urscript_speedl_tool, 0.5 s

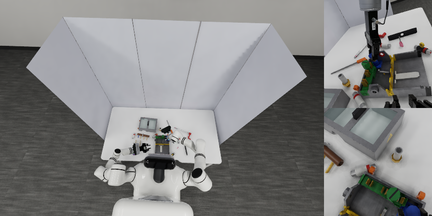R 71 1433 476, -15 94 29, 87 -1 49, 31. L -108 1418 378, 77 55 32, 17 31 -94, 24. Camera 1504, 1 87 50, 100 -1 0

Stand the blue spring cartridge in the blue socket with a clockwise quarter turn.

speedl(in_tool([0.002, -0.002, -0.001, 0.07, 0.01, -0.17]), a=5) # right
rq_move(201) # right
speedl(in_tool([0.000, 0.000, 0.000, 0.00, 0.00, 0.00]), a=5) # left
rq_move(159) # left
